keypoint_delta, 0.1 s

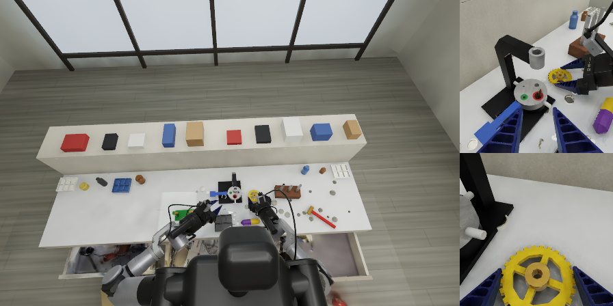R 146 1299 428, -35 43 83, 92 0 38, 75. L -63 1128 328, 67 37 64, 69 0 -72, 35. Camera 1317, 0 87 49, 100 0 0

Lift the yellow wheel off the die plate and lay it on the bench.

R499503502536499517462498486 L500500500496500503503500497
